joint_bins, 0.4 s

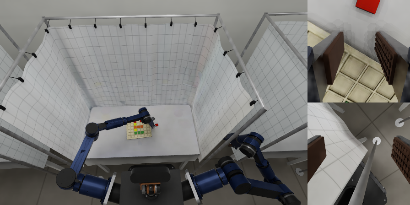R joints 63 -45 -148 -64 -126 -92, 234 -501 303, 28 1 -96, -64 -74 -20, 63. L joints -2 89 -55 -97 63 -15, 497 -14 35, 10 -19 -98, -80 -60 4, 32. Camera -118 -6 1337, 55 -2 -83, -4 -100 0

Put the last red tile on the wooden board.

128 128 128 128 128 128 215 125 143 158 109 122 191 111
